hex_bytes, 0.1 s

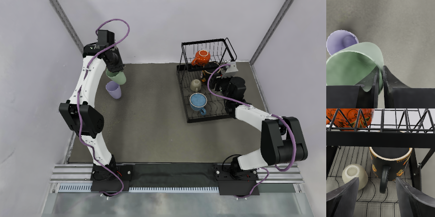R 262 676 563, -17 16 97, 99 2 16, 53. L -243 608 584, -4 78 63, 97 -13 22, 4. Camera 859, -3 87 49, 100 3 0

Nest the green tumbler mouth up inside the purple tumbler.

7FA8038017F68007F96477F07B78078237D3837FFF
